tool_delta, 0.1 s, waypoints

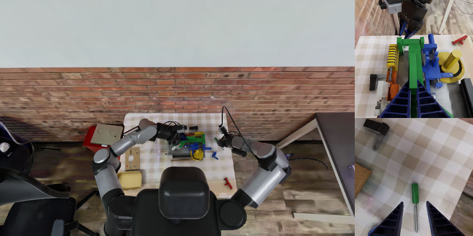R 307 1216 439, -26 85 46, 86 -1 51, 38. L 64 1058 389, 82 57 1, 2 0 -100, 10. Camera 1296, 0 89 45, 100 0 0

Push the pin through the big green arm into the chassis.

R499501502501500499501 L501500500500500500490
